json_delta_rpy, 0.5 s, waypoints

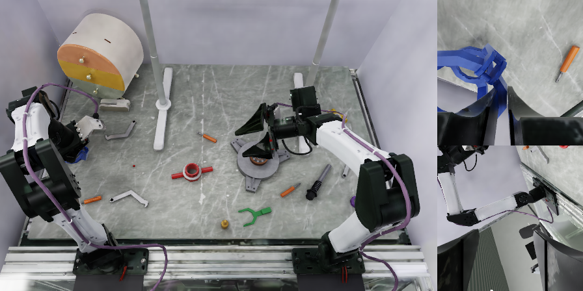R 276 -57 210, 3 94 -35, -39 -31 -87, 69. L 284 445 100, 13 -21 -97, -87 -50 -1, 11. Camera -175 42 954, 51 -4 -86, -1 -100 4

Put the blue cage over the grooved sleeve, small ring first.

{"right": {"position": {"x": -0.1, "y": 0.1, "z": -0.2}, "grip": 0.78}, "left": {"position": {"x": -22.1, "y": -78.8, "z": 12.0}, "rotation": {"roll": -3.1, "pitch": 1.1, "yaw": -7.4}, "grip": 0.00}}
